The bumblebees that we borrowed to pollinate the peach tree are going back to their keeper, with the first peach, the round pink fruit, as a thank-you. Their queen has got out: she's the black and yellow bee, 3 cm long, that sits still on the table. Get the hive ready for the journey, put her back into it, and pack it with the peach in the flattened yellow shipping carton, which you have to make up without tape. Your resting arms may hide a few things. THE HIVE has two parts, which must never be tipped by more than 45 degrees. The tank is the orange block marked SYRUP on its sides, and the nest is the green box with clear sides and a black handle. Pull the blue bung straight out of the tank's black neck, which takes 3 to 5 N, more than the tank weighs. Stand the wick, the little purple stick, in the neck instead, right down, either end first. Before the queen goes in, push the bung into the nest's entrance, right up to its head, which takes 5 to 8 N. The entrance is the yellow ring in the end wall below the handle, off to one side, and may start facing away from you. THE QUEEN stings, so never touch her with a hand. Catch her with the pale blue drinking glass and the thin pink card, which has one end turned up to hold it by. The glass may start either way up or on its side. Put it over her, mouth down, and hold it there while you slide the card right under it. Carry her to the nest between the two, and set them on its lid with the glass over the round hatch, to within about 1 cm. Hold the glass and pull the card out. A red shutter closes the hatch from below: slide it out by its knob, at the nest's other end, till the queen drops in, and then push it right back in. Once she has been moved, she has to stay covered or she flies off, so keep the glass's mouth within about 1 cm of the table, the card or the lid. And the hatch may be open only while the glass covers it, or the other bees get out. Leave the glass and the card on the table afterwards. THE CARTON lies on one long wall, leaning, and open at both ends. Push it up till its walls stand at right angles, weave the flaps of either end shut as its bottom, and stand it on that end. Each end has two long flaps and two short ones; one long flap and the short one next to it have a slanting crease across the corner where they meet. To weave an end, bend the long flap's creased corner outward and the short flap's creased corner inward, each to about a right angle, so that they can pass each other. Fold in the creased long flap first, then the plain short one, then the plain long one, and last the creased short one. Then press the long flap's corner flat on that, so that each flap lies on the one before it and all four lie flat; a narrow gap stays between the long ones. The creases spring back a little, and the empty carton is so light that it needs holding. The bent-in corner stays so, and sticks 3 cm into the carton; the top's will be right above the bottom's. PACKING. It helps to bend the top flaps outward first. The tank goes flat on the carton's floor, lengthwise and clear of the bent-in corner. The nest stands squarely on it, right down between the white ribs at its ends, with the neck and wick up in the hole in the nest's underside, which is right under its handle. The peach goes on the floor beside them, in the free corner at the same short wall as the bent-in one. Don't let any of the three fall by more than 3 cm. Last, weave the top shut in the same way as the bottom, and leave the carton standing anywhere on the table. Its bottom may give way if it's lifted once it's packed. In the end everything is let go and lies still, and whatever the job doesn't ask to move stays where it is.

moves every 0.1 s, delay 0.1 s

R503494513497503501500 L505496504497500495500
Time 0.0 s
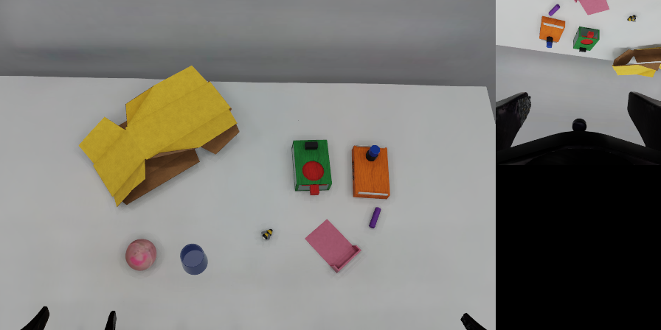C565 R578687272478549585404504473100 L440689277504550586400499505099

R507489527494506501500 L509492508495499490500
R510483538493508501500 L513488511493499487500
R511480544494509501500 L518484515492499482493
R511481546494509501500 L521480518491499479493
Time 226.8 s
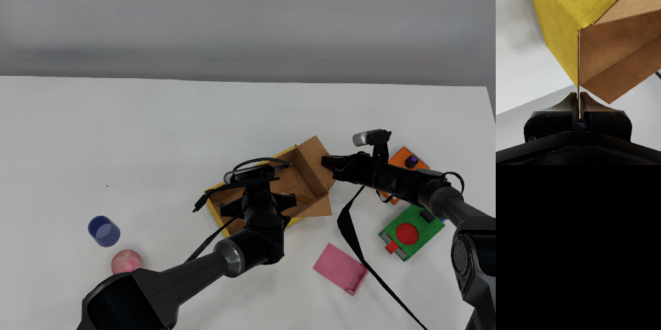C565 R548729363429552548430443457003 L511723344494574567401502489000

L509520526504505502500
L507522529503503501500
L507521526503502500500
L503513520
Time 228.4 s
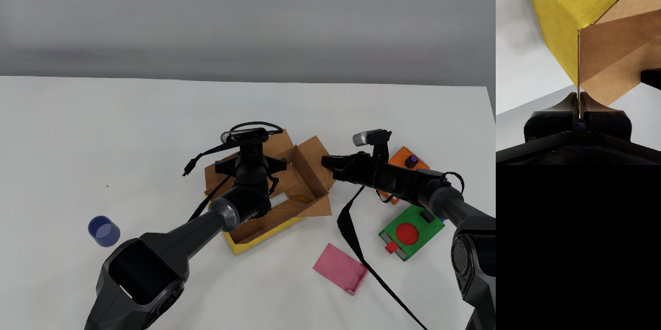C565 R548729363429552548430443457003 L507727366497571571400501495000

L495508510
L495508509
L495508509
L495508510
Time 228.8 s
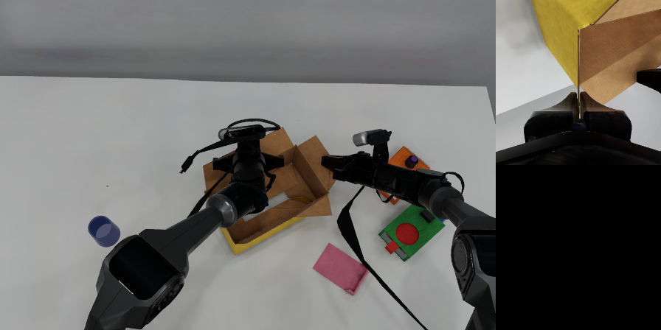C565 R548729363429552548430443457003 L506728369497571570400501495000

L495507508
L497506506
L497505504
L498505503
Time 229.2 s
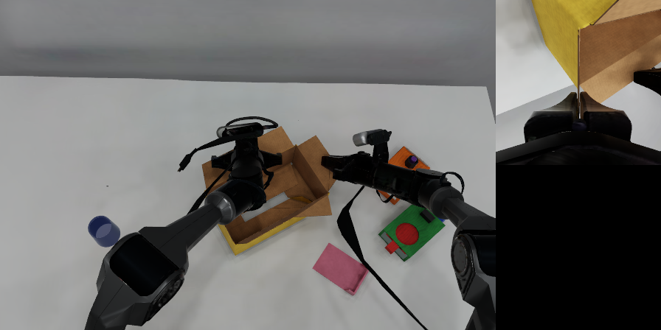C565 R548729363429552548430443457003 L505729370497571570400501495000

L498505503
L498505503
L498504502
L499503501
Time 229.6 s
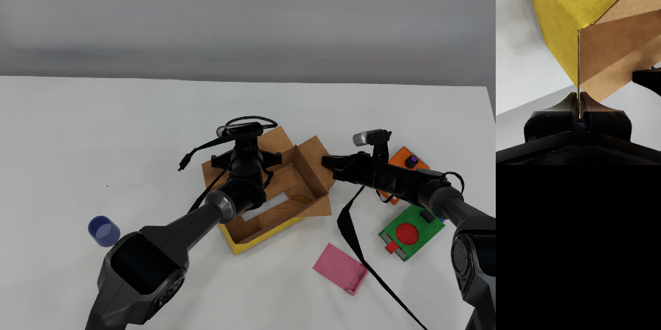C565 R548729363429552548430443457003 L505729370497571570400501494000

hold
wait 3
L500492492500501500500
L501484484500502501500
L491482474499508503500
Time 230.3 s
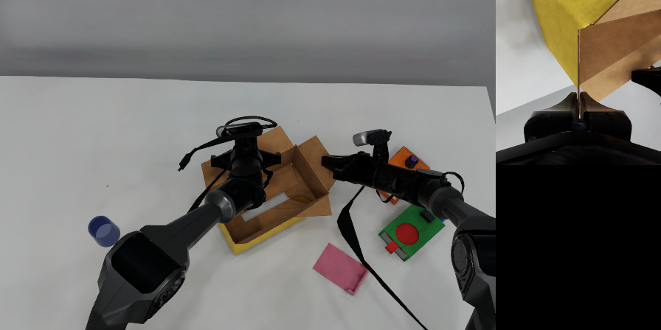C565 R548729363429552548430443457003 L504730370496571570400501494000

L483480468500513505500
L484483471500514504500
R500500500500501500522 L483484473502515504500
R500500500500501500522 L479483472502516504500
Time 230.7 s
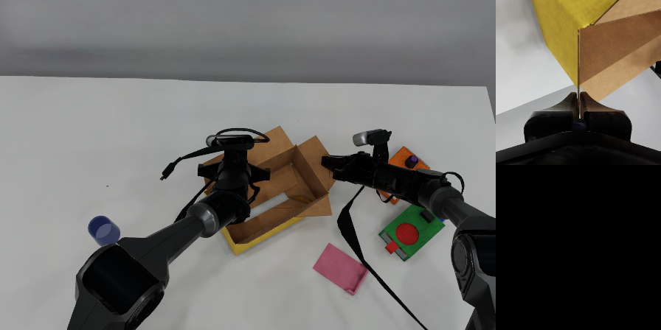C565 R548729363429552548430443457005 L499726360500573569400495505000

R500500500499500500515 L478483471502516504500
L477483470503516504500
L477483469503516504500
L478485470503515504500
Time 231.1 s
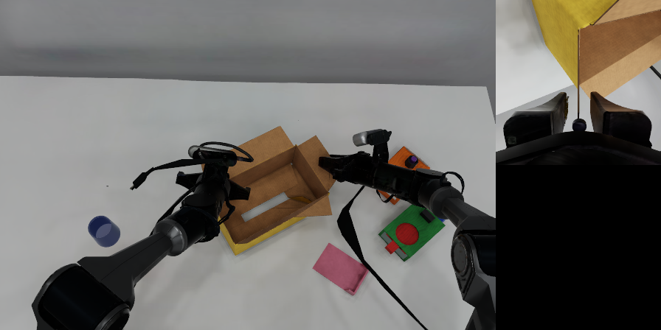C565 R548729363429552548430443457023 L490722351507572569403489521000

R510493494 L478485469503515503500
R519487487 L477485468502514502500
R523484485 L481486472502512502500
R528480487500500497500 L484488475502511501500
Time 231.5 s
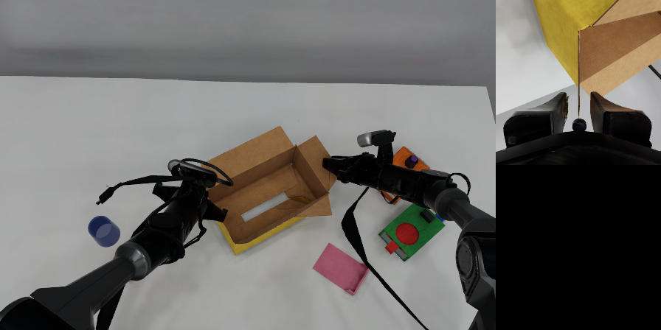C565 R551728362429552547430443457023 L481719342514572568408484536000

R531477488500498495500 L485490477501510500500
R535475489499497493500 L485490476501510499500
R537485494498496490500 L481494474503510500500
R538494501498495486500 L477498471505509501500
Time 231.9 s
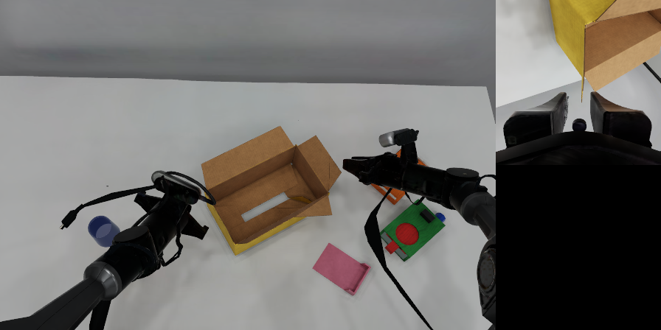C565 R561721358431556546428447456023 L474716334520572566413482546000

R536501504498494486500 L477500471506508501500
R535510507498494484506 L476506474505508502514
R535519509497493484506 L477513477504508503505
R531523508497494485500 L481514481503508503500
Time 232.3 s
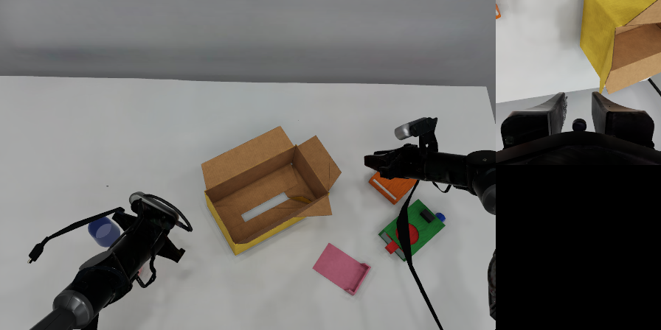C565 R573721361439568540423460450028 L463720324523571567418477552007

R531524508497495485500 L482517482501506503510
R532524509497495485500 L480519482499504501516
R531522510497495485500 L480520482497502501509
R534524511497494484507 L481522482496502500526
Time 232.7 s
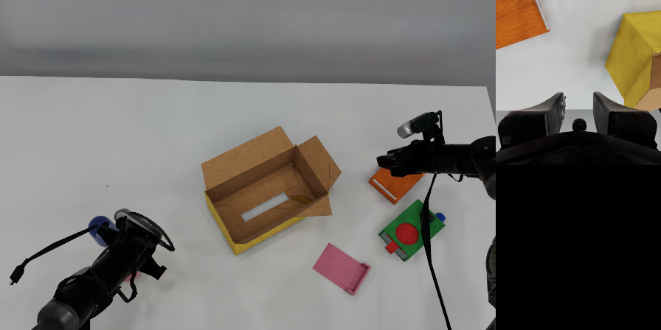C565 R582727364448578534422472444029 L455726318522573565421475556016

R537526512497494483507 L483523483495501499525
R532523510497495485500 L487519486496501498514
R534523510497495485500 L489517487496501498526
R535524511497494483500 L489516487496500498525
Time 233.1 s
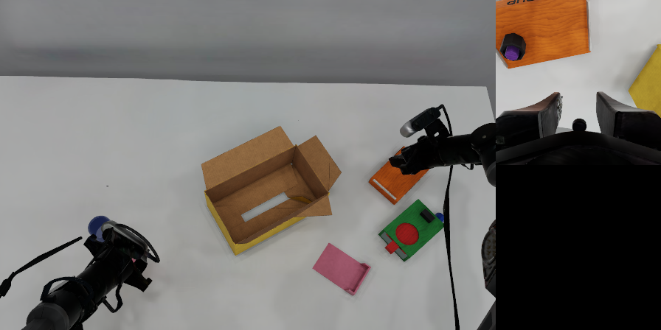C565 R591734367458586529423483439035 L449733314522576561420478556047

R532521510497495485500 L492514488497500498514
R533522510497495485507 L489517486496499496525
R532521510498495486507 L487518486495498495524
R531520510498496486500 L487518486495498495512
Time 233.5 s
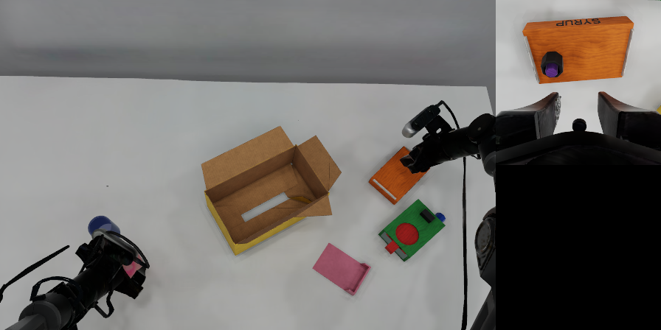C565 R600740371471593524426494433040 L444738311522579557419483555083

R523515506499498490500 L494512490496499496500
R514509503499499495500 L496510491497499495500
R507504501 L496509491497498494500
R505502501 L496509492497497494500
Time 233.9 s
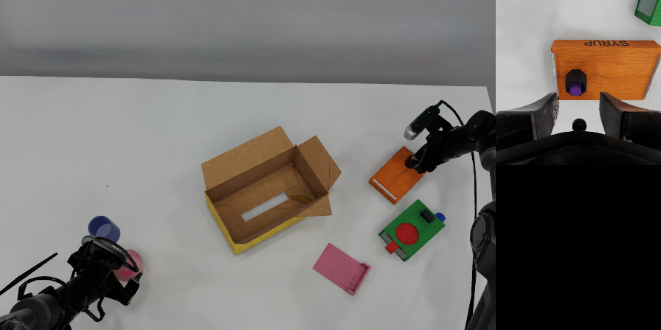C565 R606744373479595521428500430042 L440743307523581553416489554089

R505502501 L498508493497497494500
R504502501 L499506494498498495500
R504502501 L499505495498498495500
R502501500 L499504496498498496500
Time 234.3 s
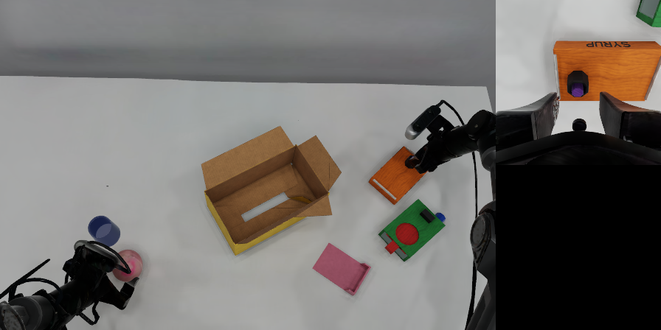C565 R607744373479596521428500430042 L437746305525582551414495551089

R501500501 L499504497498498496500
L498503499499498496500
L499501500500499497500
L501499501
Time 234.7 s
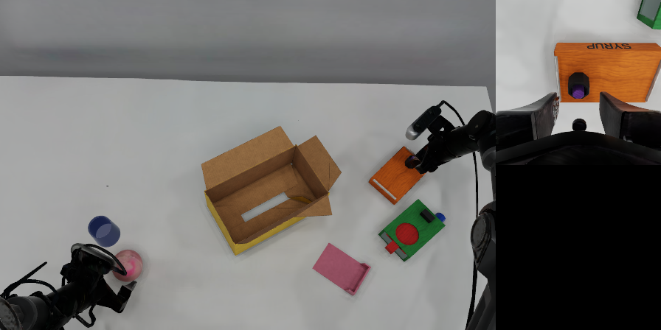C565 R607745373480596521428500430042 L436748303526583548413499549089

L503498502
L503498502
L503497503
L503498502
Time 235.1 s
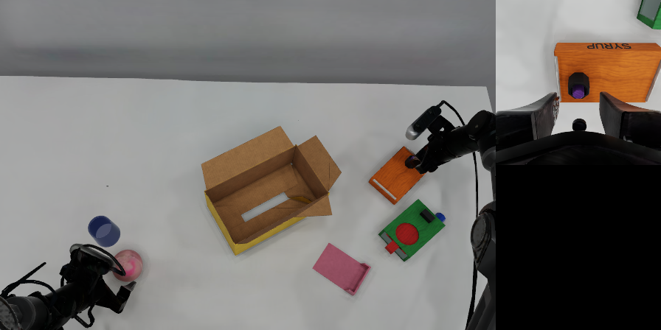C565 R607745373480596521428500430042 L436748303527583549413499550089

L502499501
hold
hold
hold
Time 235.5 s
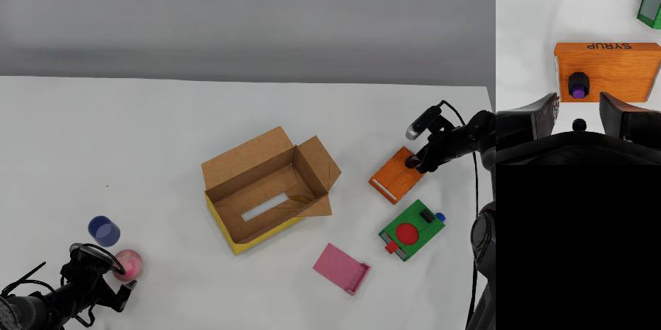C565 R607745373480596521428500430042 L436748303528583549413500549089

L503508505
L504514510
L504516512
L503514513
L503512511
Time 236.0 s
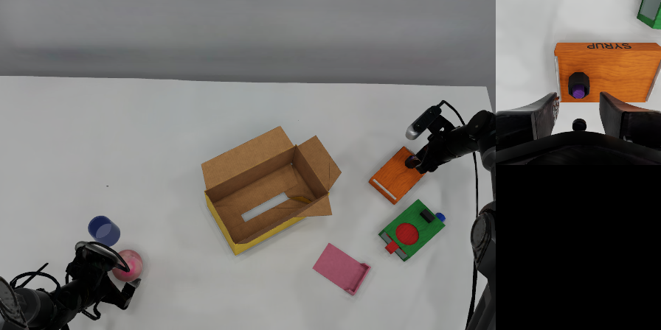C565 R607745373480596521428500430042 L438752306528583548413501549089

L503510509
L503508508
L503507507501500500500
L502505506
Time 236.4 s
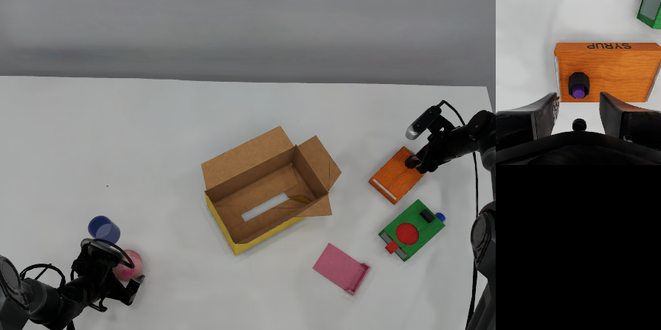C565 R607745373480596521428500430042 L439755308528583549413501549089

L502505505
L502506506
L502506505
L501503504
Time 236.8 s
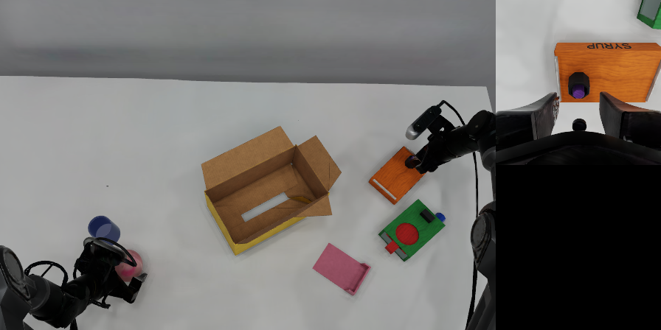C565 R607745373480596521428500430042 L440757309529582549413501549089

L501501502
hold
hold
L501500501500500500495
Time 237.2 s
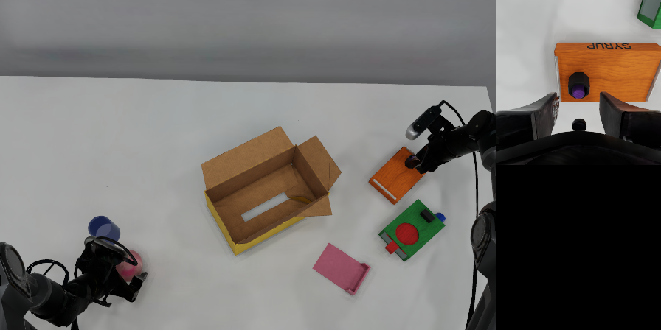C565 R607745373480596521428500430042 L440758310528582549413501549089

L501500501500500500495
L500500501500500500492
L500500500500500500492
L500500500500500500492
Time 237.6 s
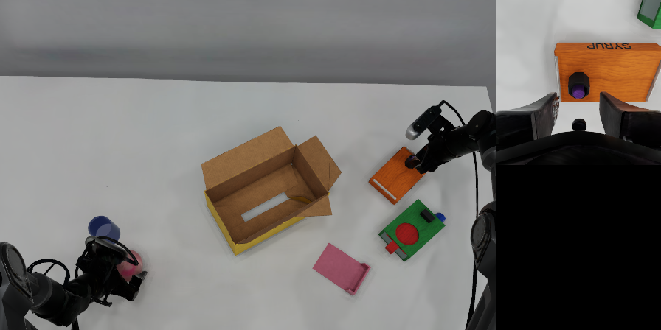C565 R607745373480596521428500430042 L440758310528582549413501549081

L500500500500500500492
L500500500500500500492
L500500500500500500492
L500500500500500500492
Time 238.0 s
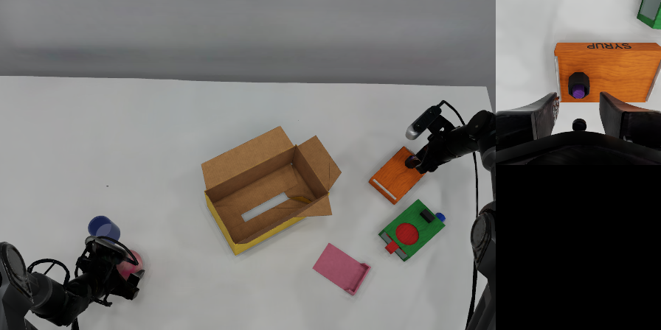C565 R607745373480596521428500430042 L440758310528582549413501549068

L500500500500500500492
L500500500500500500492
L500500500500500500492
L500500500500500500492
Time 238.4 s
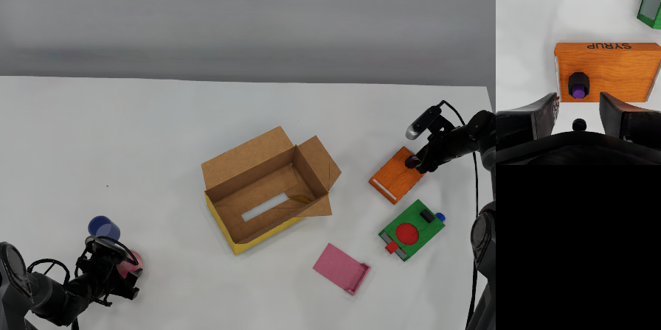C565 R607745373480596521428500430042 L440758310528582549413501549060

L500500500500500500495
L500500500500500500495
L500500500500500500506
hold
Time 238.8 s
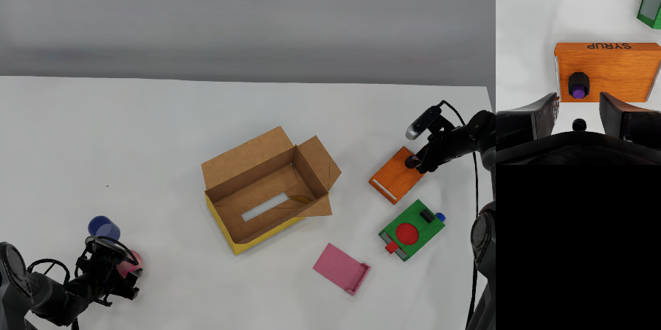C565 R607745373480596521428500430042 L440758310528582549413501549059

hold
hold
R499509502 L500485500500500500490
R498518503 L500470500
R498517503 L500473499
